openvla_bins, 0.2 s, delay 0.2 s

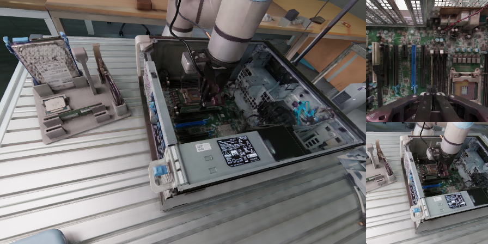R 58 -49 464, -18 57 80, -27 -81 52, 1. Camera 396, 18 -57 -80

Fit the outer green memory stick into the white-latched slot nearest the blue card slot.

127 129 130 128 128 128 0
